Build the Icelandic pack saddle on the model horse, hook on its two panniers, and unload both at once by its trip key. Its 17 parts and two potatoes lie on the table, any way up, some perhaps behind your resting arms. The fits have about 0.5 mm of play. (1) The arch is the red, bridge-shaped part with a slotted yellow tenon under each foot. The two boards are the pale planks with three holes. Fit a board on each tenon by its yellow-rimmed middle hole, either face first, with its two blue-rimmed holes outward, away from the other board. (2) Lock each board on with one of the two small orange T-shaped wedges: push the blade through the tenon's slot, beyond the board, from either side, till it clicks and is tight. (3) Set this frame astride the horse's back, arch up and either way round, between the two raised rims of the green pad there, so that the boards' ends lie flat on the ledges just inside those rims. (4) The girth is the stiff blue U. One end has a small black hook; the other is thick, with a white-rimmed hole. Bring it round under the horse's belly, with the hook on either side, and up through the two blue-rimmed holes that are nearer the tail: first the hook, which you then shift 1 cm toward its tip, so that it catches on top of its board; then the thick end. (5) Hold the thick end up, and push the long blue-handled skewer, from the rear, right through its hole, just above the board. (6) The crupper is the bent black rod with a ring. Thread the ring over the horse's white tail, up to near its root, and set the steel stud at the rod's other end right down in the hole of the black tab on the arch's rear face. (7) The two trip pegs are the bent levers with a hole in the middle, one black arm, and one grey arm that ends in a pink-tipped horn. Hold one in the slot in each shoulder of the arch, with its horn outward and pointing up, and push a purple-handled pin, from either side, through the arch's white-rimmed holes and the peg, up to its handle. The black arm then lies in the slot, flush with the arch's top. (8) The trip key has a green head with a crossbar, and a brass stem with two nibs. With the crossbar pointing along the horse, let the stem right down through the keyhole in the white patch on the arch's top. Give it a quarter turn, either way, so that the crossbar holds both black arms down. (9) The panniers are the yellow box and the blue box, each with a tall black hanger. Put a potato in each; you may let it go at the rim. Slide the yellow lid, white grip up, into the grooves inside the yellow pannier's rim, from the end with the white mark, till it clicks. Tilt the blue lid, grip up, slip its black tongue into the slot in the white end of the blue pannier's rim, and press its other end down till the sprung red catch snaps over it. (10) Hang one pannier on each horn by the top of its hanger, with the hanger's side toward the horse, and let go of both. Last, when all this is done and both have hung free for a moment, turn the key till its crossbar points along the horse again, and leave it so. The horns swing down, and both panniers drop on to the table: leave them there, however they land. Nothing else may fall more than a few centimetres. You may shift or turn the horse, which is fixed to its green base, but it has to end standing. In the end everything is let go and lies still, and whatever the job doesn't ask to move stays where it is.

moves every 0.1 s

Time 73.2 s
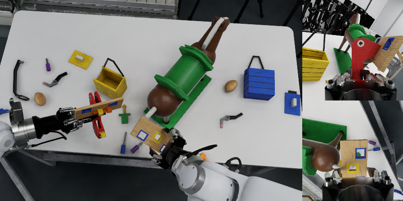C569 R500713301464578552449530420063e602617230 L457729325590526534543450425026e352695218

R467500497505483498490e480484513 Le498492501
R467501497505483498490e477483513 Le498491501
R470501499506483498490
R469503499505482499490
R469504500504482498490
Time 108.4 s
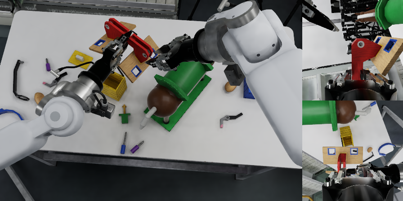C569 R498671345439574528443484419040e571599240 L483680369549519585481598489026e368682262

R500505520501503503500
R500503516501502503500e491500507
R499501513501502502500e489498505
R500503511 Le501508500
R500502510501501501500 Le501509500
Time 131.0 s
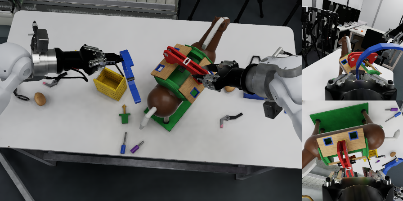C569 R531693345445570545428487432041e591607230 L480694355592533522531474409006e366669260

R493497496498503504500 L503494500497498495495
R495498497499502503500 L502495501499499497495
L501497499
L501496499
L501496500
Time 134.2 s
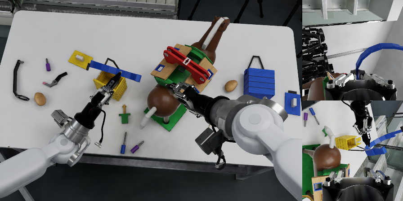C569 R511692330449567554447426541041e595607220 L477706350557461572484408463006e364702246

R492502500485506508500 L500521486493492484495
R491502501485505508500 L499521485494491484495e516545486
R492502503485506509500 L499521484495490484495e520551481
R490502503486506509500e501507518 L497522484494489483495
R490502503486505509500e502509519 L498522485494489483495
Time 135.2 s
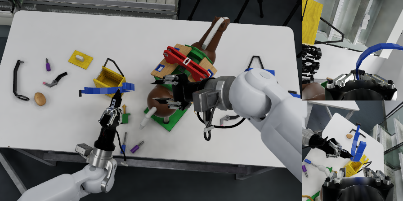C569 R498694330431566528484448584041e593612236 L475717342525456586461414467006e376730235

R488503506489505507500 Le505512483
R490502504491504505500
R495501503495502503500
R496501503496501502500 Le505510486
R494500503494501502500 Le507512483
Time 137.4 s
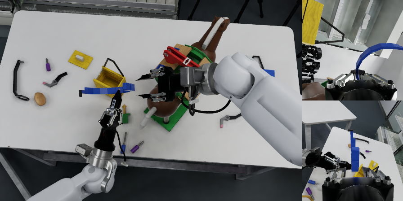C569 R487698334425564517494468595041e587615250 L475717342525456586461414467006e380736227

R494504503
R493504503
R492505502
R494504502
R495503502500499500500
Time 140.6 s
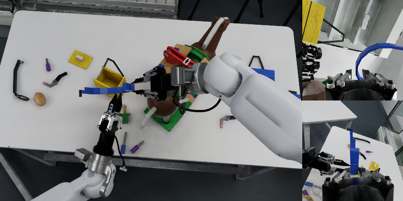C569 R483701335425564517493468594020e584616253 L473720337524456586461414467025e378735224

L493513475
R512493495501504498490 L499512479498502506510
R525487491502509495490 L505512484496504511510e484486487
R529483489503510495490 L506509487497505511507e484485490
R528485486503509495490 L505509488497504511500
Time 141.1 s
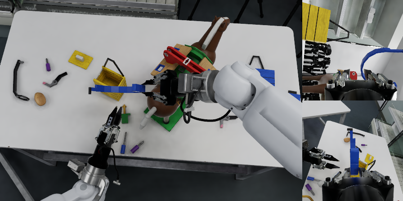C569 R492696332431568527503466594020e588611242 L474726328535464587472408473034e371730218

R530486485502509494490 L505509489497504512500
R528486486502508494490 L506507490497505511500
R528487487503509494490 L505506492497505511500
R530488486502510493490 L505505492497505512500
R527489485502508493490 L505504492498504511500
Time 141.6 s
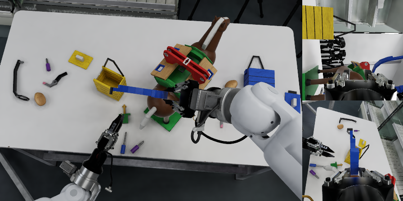C569 R507690325445574540514462591020e594607223 L476732324548477585490403480034e363719218

R527490484501508493490e511500467 L504503493498504511500e490485497
R530492483501509493490e511501466 L504504494497504511500e490484497
R530491482501509493490 L503503495497504511500
R530494481500508491490 L504503495497505511500
R530497480499508491490 L504502495498505511500
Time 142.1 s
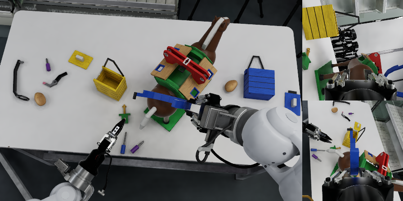C569 R522686316463580547523459588020e595605206 L478735321557493582509402485034e358711219

R531499479498509491490 L503502496498504511500
R518499487499505495490e485488477 L502500497499503506500
R517504487498504495490e478484480 L502499498499503506500
R526510482495507492490 L502503497497504510500
R529511477494507491490 L503501497497505512500
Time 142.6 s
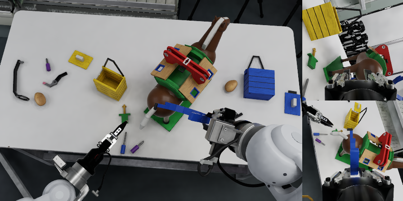C569 R534688307479587545528461588020e587600195 L479738320562507578525404489034e356704220

R525517480492506492490e472483488 L502500497498505511500
R521524482490506494490e467480498 L502501497498504511500
R522528483489506495490 L501502498498504511500
R513518489493503497490 L502498498499503506500
R510521495493503499490e484491514 L500499499499503507500
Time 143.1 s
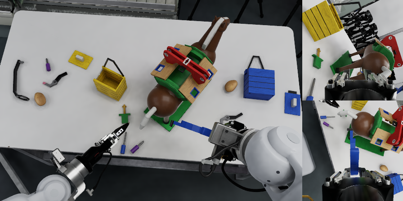C569 R542698299489594533533472590020e578594196 L480740318565521573540409491034e354699221

R511529497491504501490e484491525 L501502498498504510500
R515535497489505501490 L500500499498504511500
R509521500493503500490 L500498499499503506500
R508521506494504502490 L500498499499503506500
R510526512494506504490 L499503497498504510500
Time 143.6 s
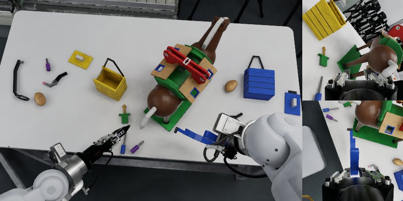C569 R547712299488597520539486591020e576593209 L479743317565535568554416492034e353696223

R512533515492507505490 L500500498498504511500
R508520511495505504490 L500498500499502507500
R509516515497505504490 L501498499499503506500
R511518522498507505490 L500503496498504509500
R515523526497509505490 L499501497498504510500
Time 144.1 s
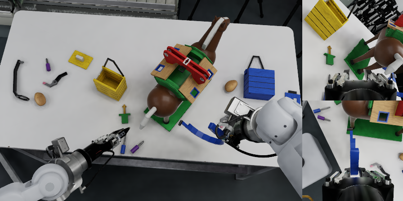C569 R552723307481597514550497587020e581598224 L478745315562548562567426491034e354695226

R511514518499505503490 L501498498499503506500
R511510522501505502490 L500499498499503507500
R513511528501507503490 L499504495497504510500
R516513532501509504490 L500502495498505510500
R505511527501506503490e511516518 L498504493497506513500
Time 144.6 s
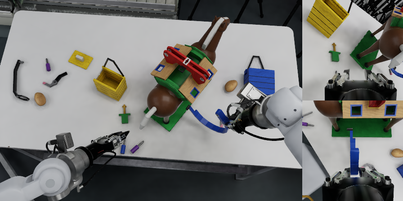C569 R558730319477596517560500580020e585604235 L477748313556561556578438490034e355696231

R493510522502503502490e505513518 L497508490496506516500
R483510518 L497508488497507516500
R482511515501500501490 L497509485496507516500
R481510515501499502490 L495512483496506516500
R482510515 L496512481496507516500
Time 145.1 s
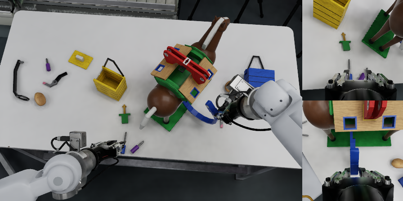C569 R550735328474595520561500579020e585609243 L473755305539580545592464484034e360698241

R481508516503500503490 L495516477495508517500
R479507517505500506490 L494516476496507516500
R480507515507500509490 L498509485498504509500e506492517
R482507514508500511490 L502502494499502502500e500487510
R485508509509500514490
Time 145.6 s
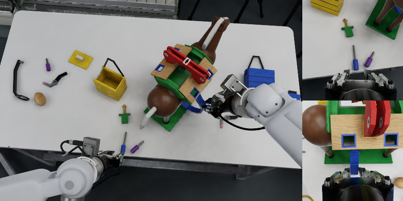C569 R540738336461586531561499580020e590616247 L471760298528588538595479478034e364697249

R488509507510500515490 L498500501
R491511504510501516490
R492511502510500516490
R493511502510500515490 Le499490504
R493509504510501515490 Le499488504
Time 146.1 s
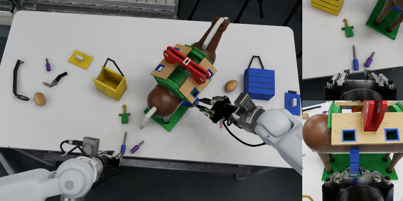C569 R535742340439564547561499579020e604631244 L471760298528588539595479478034e363696249

R493506504510500515490
R494504505510500514490
R498499504506501509490
R500495502502501504490
R499490503502500502490
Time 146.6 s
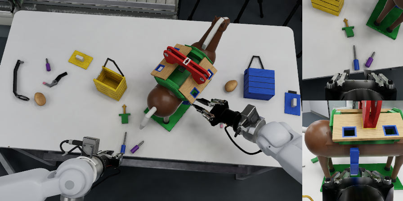C569 R533742341430547554561500579020e610642244 L470760298528588539595480478034e363694250

R498490502502500502490 Le499491504
R498491501502500502490 Le499490504
R498491501502500502490
R499492501502499502490
R499495500
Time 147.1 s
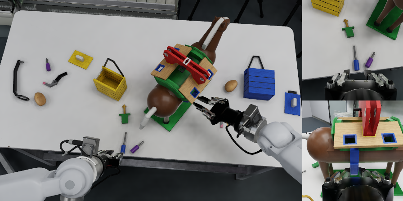C569 R532739341428543555561500579020e611642243 L470760298528588539595480478034e363692251

hold
hold
hold
hold
hold
L503508504
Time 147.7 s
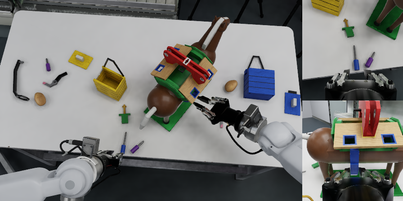C569 R532738342428542555561499579020e611642242 L471760298528588539595480478034e363692251

L505514506
L505516505
L503510502
L503508502
L504508503
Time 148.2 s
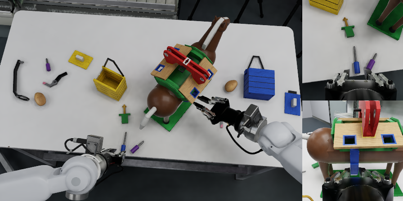C569 R532738342428542555561499579020e611642242 L472765301528588539595480478034e365694253

L503509502e504499507
L503508502e503498506
L502506503
L502506503
L502506502
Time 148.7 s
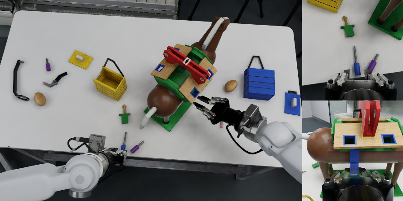C569 R532738342428542555561499579020e611642242 L473769302528588539596480479034e366695254

L502505501
L502503500500499500465
L502501500500499500465
L501501499500500500477
L501501499500501500485
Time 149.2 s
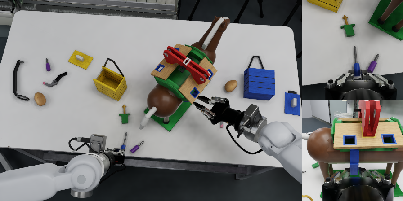C569 R532738342428542555561499579020e611642242 L474770302527588539596479479015e367695255

L501501499500501500485
L500500500500500501485
L500500500
hold
hold
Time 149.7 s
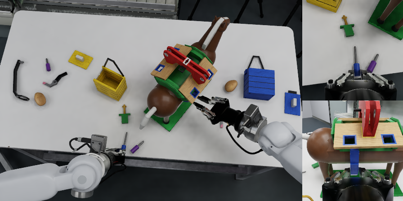C569 R532738342428542555561499579020e611642242 L474770302527588539596480479015e367695255

hold
L500490500
L500480500
L502471501
L501470502
L500462497503503499490
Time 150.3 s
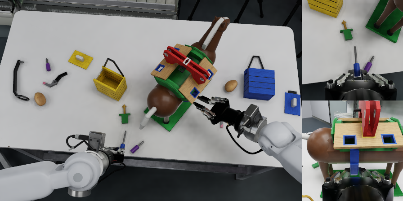C569 R532738342428542555561499579020e611642242 L473760301527589538596480479015e366691256

L498455492505506499490e488470491
L500447490506509499490e487464490
L502443491506510500490
L508440497506511500490
L512441502506511500490
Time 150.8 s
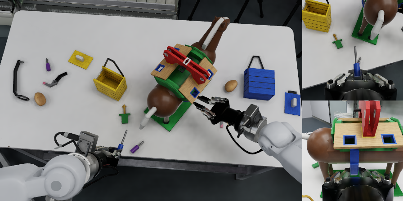C569 R532738342428542555561499579020e611642242 L474735296534586538591481462015e363677254

L518443508506511501490e509461516
L524445512505511502490e516453523
L520459514504508503490
L516472513504506502490
L511484507502504502490e510475507
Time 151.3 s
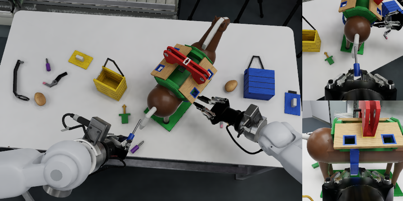C569 R532738342428542555561499579020e611642242 L484715300537585537584486448015e369661262

L509488505501502501490e507470502
L507491506501502501490
L507492506501502502490
L509491506501502502490
L510490507502502502490
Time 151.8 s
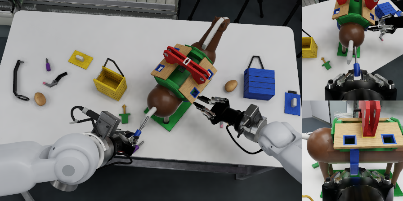C569 R532738342428542555561499579020e611642242 L488711302537585537582488444015e374645261

L518489512502504503490
L527488514502506504490e532462512
L519491511502504503490e524467505
L518496513502503503490
L526502515502504503490
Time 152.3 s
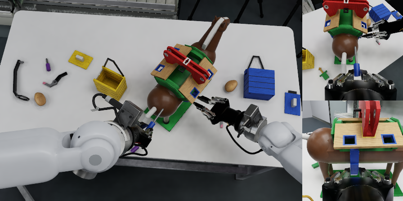C569 R532738342428542555561499579020e611642242 L499708308536586536578494438015e385631265

L532503517502505503490
L520502510501503502490e524486509
L516505509501502501490e521487505
L516507512502502502490
L517509511
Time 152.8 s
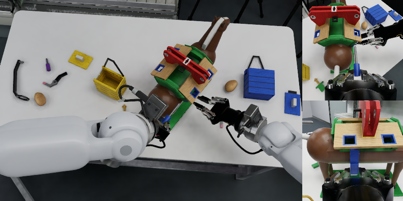C569 R532738342428542555561499579020e611642242 L510711313534586536575498434015e398627271

L514507509501501501490
L510505506
L507504505e510493500
L506504506e509492499
L504503507
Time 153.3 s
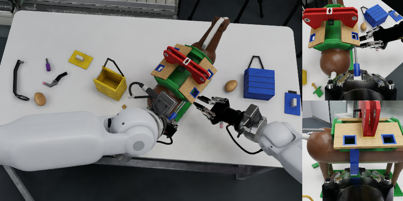C569 R532738342428542555561499579020e611642242 L514714316534587537575499433015e404626274

L504503506
L504503505
L505504505
L504503504e507494499
L503502502e505493497
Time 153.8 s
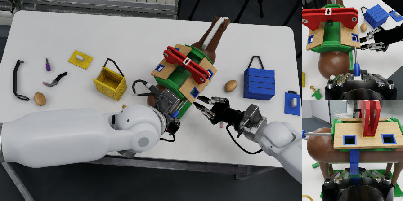C569 R532738342428542555561499579020e611642242 L516716318534587536575498433015e406626275

L500499502
hold
hold
L501498500
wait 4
R499498501500501501490
R499496501501501502490
R498495501502500503490
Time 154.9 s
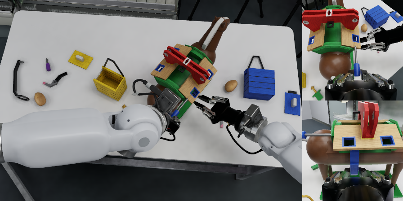C569 R532737342428540556561500579020e611643242 L516715318534586537575499433015e407625274

R497497501502500504490
R498499501503500504490
R498500501503500504490
R498500502503500504490
R498499502503500504490e507517497
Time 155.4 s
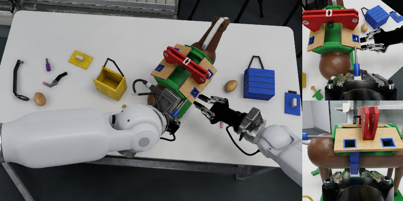C569 R531736343425532558561499579020e612647243 L516715318534586537575499433015e407625274

R498500502502501504490e509519495
R498500502502501505490
R498499502502500503490
hold
hold
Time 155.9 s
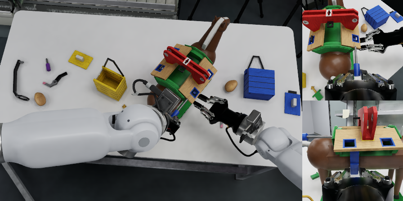C569 R530736343424526559561500579020e614652242 L516715318534586537575499433015e407625274

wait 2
R499500499
R499500497
R498500496
R497500495499500499490e507506490
R497500495e508508489
R497499496
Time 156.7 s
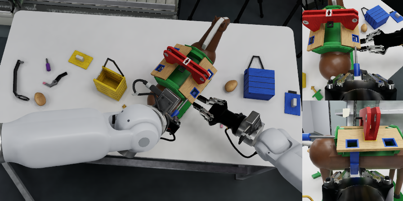C569 R529736342424528559562500579020e616653239 L516715318534586537575499433015e407625274

R497500497
R499500498
hold
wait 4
R500500499499501498490
R501499498498501497490
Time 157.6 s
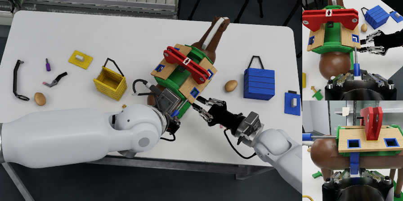C569 R529736341425529559562500578020e616653238 L516715318534586537575499433015e407625274

R501497497498500497490
R502497498497500497490
R502496498497500497490
R502496498498500497490
R501497498498500497490
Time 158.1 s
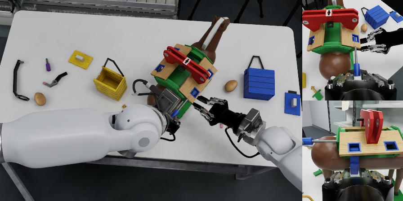C569 R530734340427535558562500578020e617650235 L516715318534586537575499433015e407625274

R501497498497500497490
R501496498497500496490
R502496498498500496490
R502496498498500497490
R502497498498500497490
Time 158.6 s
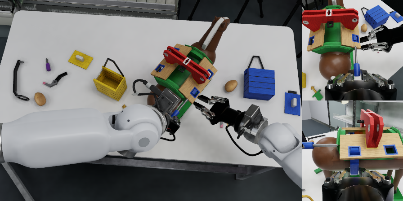C569 R531732340429542556562500578020e617647232 L516715318534586537575499433015e407625274

R502497498498500497490
R501496498497500497490
R501496498497500497490
R502496498498500497490
R501497498498500497490
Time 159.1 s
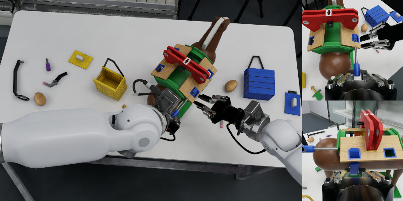C569 R531729339431547555562500578020e617645231 L516715318534586537575499433015e407625274

R501497498497500497490
R501498499498499498490
hold
hold
hold
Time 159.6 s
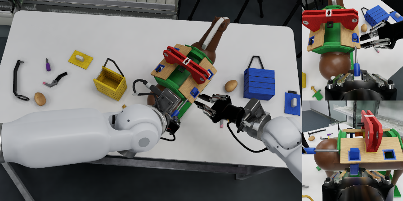C569 R531728339431550553561500579020e617644230 L516715318534586537575499433015e407625274

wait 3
L502502503
L504503505
L505504507
L504504507
L503504507
